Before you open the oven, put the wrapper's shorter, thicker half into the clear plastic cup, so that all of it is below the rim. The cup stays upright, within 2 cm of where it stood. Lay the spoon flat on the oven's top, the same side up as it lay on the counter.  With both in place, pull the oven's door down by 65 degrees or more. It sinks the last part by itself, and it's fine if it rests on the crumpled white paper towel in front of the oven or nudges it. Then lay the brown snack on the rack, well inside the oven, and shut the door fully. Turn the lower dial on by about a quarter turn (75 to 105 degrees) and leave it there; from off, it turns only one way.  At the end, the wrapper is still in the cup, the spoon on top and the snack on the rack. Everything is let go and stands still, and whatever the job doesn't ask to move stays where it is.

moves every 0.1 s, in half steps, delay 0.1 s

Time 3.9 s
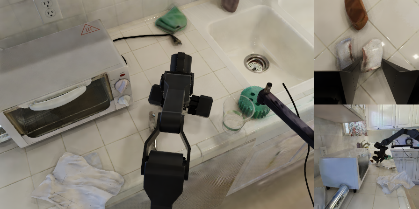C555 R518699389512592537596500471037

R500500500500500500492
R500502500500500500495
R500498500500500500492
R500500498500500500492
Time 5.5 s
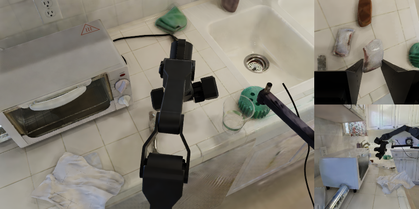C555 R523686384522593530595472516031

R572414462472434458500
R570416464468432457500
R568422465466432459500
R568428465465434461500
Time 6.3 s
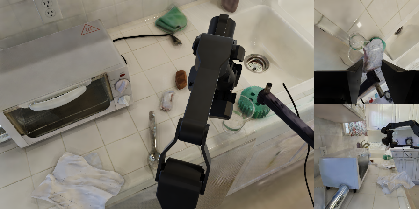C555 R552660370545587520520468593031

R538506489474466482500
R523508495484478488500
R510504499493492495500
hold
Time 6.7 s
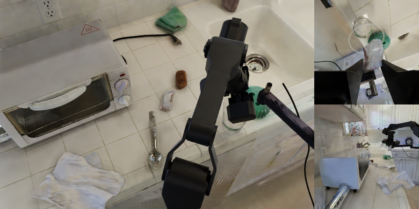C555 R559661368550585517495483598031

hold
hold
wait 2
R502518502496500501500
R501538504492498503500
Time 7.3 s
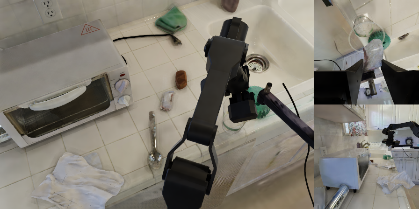C555 R560661368550585517495484599031

R501552506491500505500
R499562504489502506500
R499560504489504506500
R500554502491504505500
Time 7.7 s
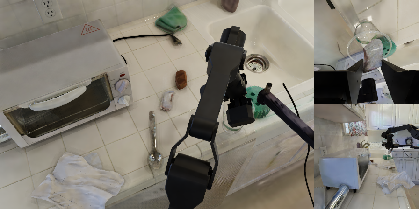C555 R560671369547588510496491599031

R500538502
R500524502498502502500
R500512502
hold
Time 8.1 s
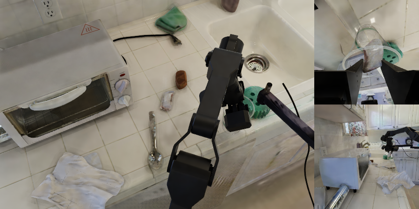C555 R560679369546589506498494600031

R500498500500500500514
R500500500500500500510
R500500500500500500505
hold
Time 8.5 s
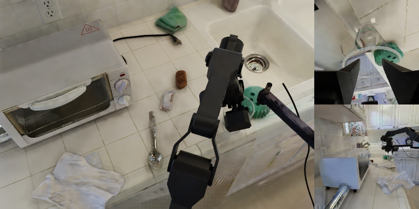C555 R560679369546589506498494600041

hold
hold
hold
hold
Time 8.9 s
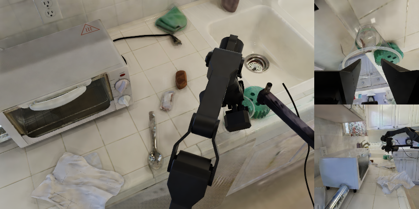C555 R560679369546589506498494600041

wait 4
R500482500502498498500
R498462500507496497500
R496440501511496495500
R494432501513498494500
R455446516532514505500
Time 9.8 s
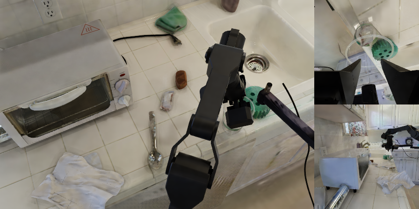C555 R559671369547587511496489599041

R417460530550530517500
R396492532560540531500
R400510524559542537500
R411542501555544542500
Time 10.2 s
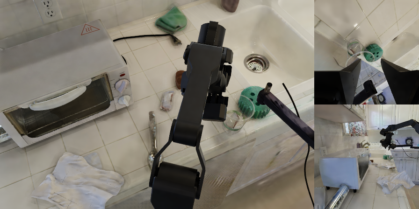C555 R543665374541586530520459589041

R417558488552544548500
R420566468549542554500
R417562456546542557500
R411550443542540561500
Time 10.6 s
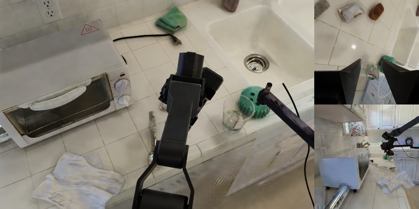C555 R526676371527583549561446558041

R408542436537538564500
R409534430533534565500
R409530430533532565500
R420520438528524561500
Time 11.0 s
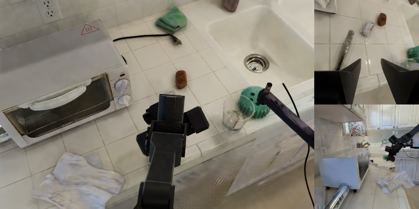C555 R508683358509576565592468525041

R431512446523518554500
R459504464515510537500
R471504476509506523500
R489500490503502508500
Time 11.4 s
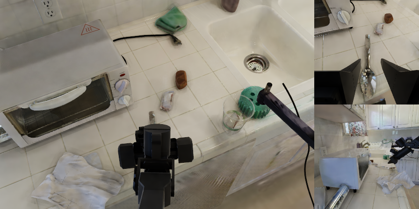C555 R497685349495567574599496509041

R497500495
hold
hold
hold
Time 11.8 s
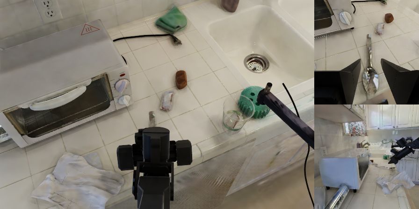C555 R496685348494566575600498509041

hold
R498516512500500502495
R497528524502500500495
R497542532502500500495
R497548536
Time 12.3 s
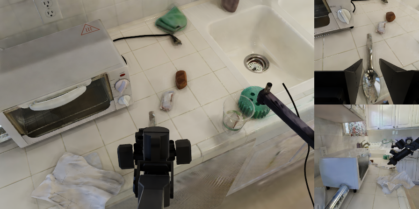C555 R495689351494566575600499509034

R498542528
R499532518
R501524508
R499520506
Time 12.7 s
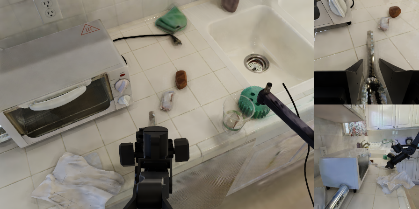C555 R495696356494565575600499509032

R499512504
R500506500
hold
hold
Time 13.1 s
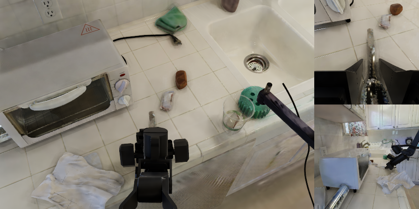C555 R495698356494565575600499509032

hold
R500500500500502500494
R500500500500500500494
R500500500500500500488
R500498500500500500488
R498500500498500500490
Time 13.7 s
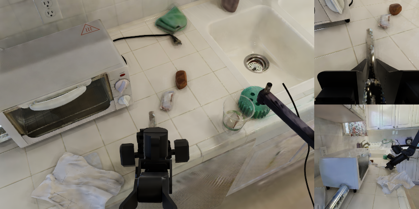C555 R495698356494565575600499508014

R500500500500500500494
R500500500500500500495
R500500500500500500495
R500500500500500500495
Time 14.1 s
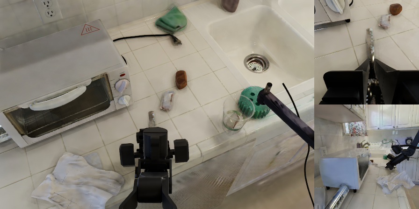C555 R495698356494566575600499509008

R500500500500500500495
R502494484500502500504
R502488470
R502472486
R499460508
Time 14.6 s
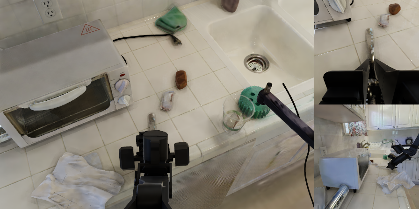C555 R495697353494566575600499508008

R493434549502500500500
R489412577504498501500
R489398589506500501500
R490398585
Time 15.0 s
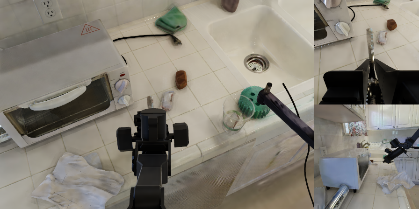C555 R494683364494564576600499509008

R488400583502500500500
R490400581502500502500
R485398579
R479396578
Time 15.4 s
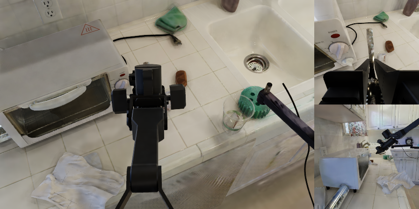C555 R492663381494563577600500509008

R460400569498498500500
R441406560
R413432546
R392456537498498502500
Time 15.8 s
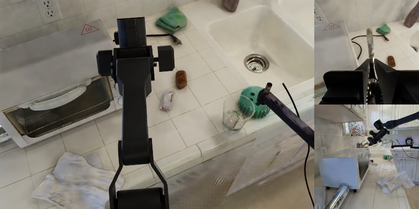C555 R482644395493564577600499509008

R377480525
R373490514502498502500
R386500506
R403502502
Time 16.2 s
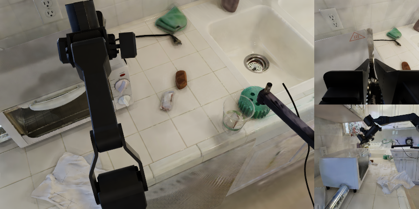C555 R458641400492564576599500511008

R437498499
R460500498
R484500498
R496500499
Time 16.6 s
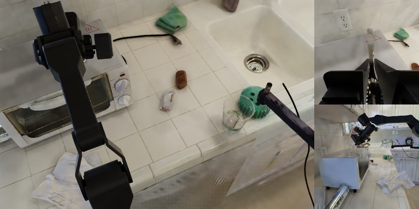C555 R446641400492564577599499511008

hold
hold
hold
hold
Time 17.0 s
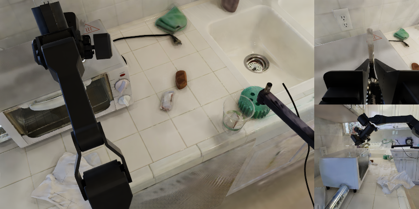C555 R446641400492564577599499511008

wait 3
R499510504
R497522508
R497528510
R499526508
R499522504
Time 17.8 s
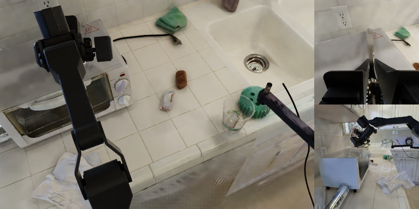C555 R446645401492564577599499511008

R500514502
R502506502
hold
R500498500500500500520
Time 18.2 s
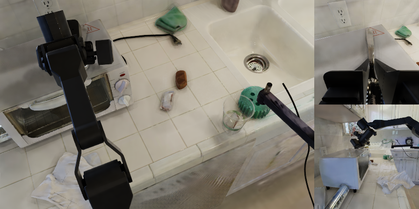C555 R446648401492564576599499511008

R500498500500500500520
R498496500500500500514
R500502498
hold
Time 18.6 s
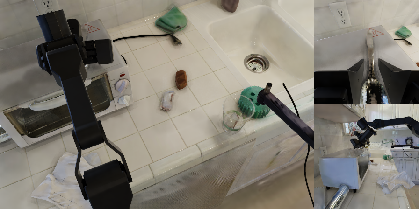C555 R446647401492564576599499511028

hold
hold
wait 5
R501484496
R501464490502500500500
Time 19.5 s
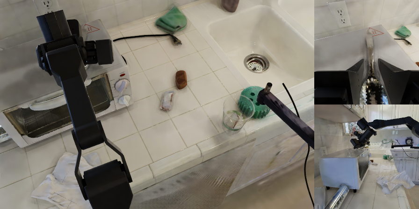C555 R446647401493564576599499510028

R482456473502492500500
R463460460502486498500
R441482435497478495494
R427506417491474495494
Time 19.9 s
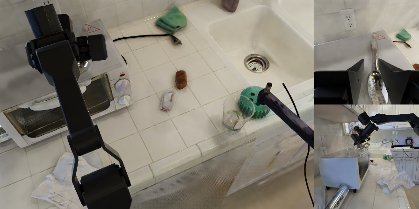C555 R441639395488563577599499516026

R454510400479470493488
R487504393469468491489
R508504404471474490491
R506516418475480490496
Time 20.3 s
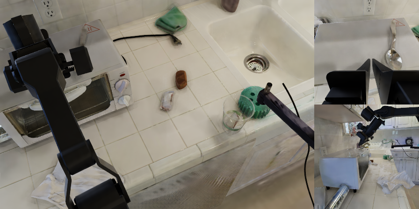C555 R434640375477575562593498536005

R500520445485486494495
R495514465490490497500
R498506486
R499500496
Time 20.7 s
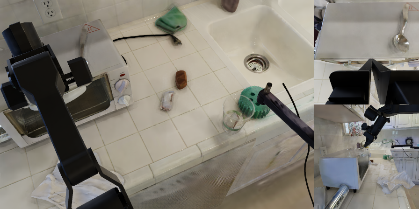C555 R434642365475582552590499544000

R498500500500500500504
hold
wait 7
R500510500498500500500
R500518502496500497500
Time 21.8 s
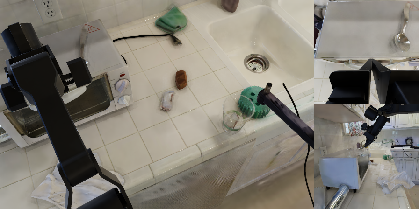C555 R434642365475582552590499544000

R500528500492500497500
R500530500492500497500
R500526500494500497500
R500520500496500497500
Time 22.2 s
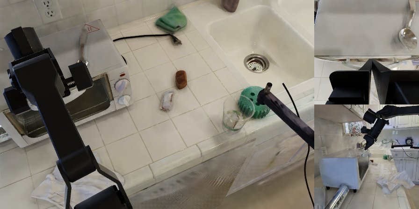C555 R434648365477585548590499544000

R500510502
hold
R505502491
R509504479
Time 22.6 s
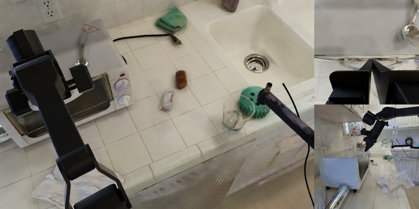C555 R434650364478585547590499544000

R517510464
R521514454
R526526445
R531532440
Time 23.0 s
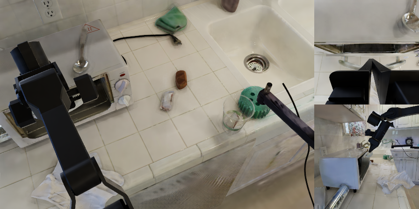C555 R438652357478585547590499545000

R529542438504500503500
R529548439506500503500
R528552445517500509500
R526552447525500512500
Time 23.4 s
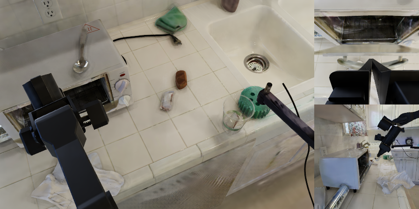C555 R444660345476583550589499545000

R521558453530500514500
R520558458532500517500
R517560466530500516500
R514556472526500514500
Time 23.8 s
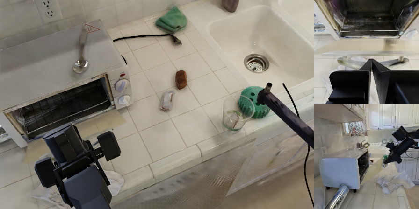C555 R448671335468568566589499545000

R509540481521500509500
R506528487515500506500
R503512496508500503500
hold
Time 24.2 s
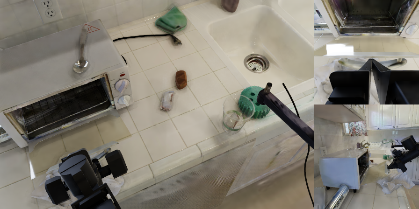C555 R450679332464557574590499544000

hold
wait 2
R506490487
R512482473
R531462478
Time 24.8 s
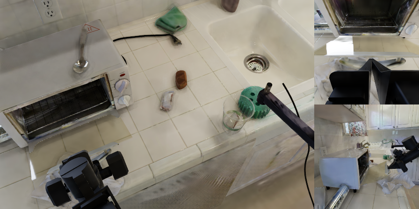C555 R451678330464556574589498545000

R544444488
R554446534502512500514
R556458573504520503509
R564474602506526503515
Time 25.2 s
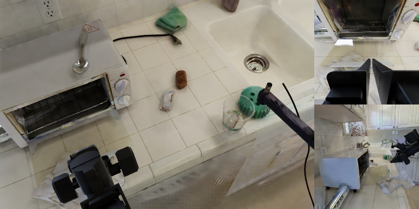C555 R459669333467556576592499540009

R567490611504528503505
R571506613502528502519
R571516611500526502510
R576524606498522502520
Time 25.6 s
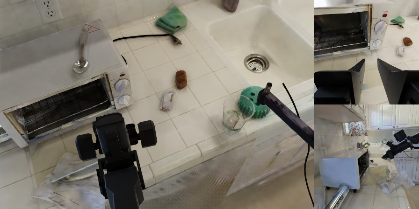C555 R473668355482554582598500522029

R578524602498520502511
R587524595500518502519
R594522588500516502511
R599522583502514502518
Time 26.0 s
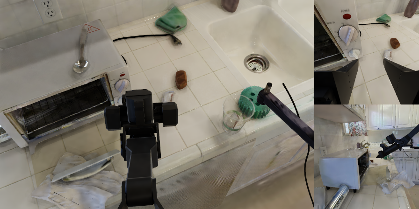C555 R489673375493555583600501508055

R599524583504514503509
R592528588504518501507
R583528597504520499500
R564530590506520499500
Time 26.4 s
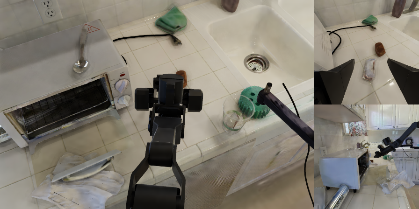C555 R508678393501553585600502497068

R549530580506520499500
R531524553504514499500
R517512535502508498500
R510506514
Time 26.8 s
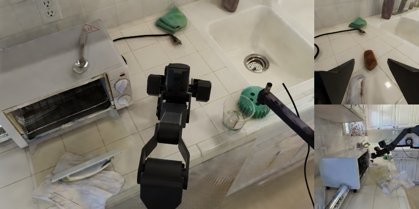C555 R516684406512550586599501486068

R505502505
hold
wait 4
R503518510502498500500
R503538521502496500500
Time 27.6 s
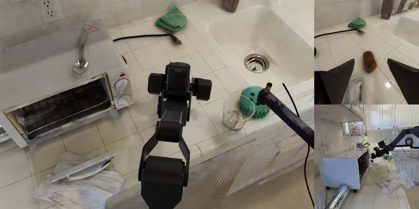C555 R517685408513550586599501485068

R506552527500496500494
R506554527500494500494
R503542519
R501530510
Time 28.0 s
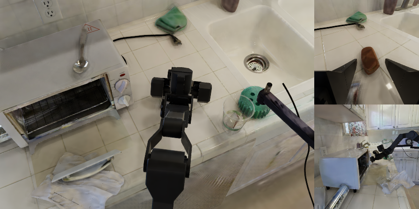C555 R518695412510550586599501488061

R499514504
hold
hold
hold
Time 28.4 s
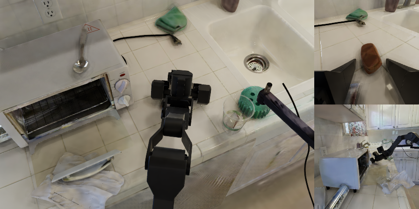C555 R518698413509549586599502489062

hold
R500498500500500500495
R502500500500502500495
R500500500500500500492
R500498500500500500492
R500500500500500500495
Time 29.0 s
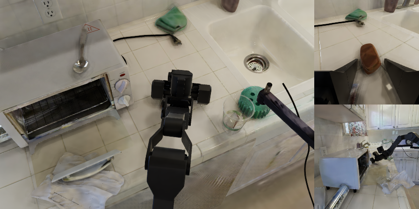C555 R518698413510549586599501488049

R502500500500500500492
R500502500500500500492
R500500500500500500492
R500502500500500500492
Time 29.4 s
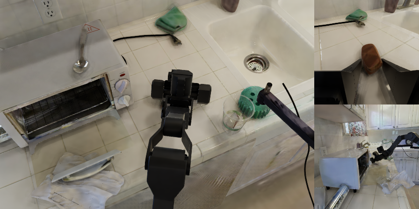C555 R518698413510549587599501488039

R500500500500500500495
R498502500498500500492
R502500500500500500495
R500500500500500500495
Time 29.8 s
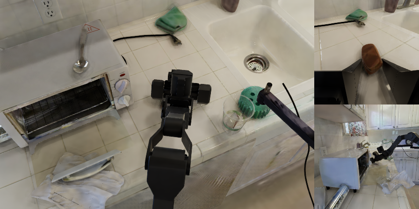C555 R518698413510549586599501488037

R500482498500500500506
R500464498
R488450474502500502500
R477450448503500505500
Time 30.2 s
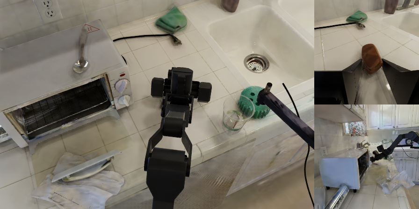C555 R518694412510550586599501488037

R460460415503500507500
R452466396505498509500
R452470384505498509500
R450470384505498511500
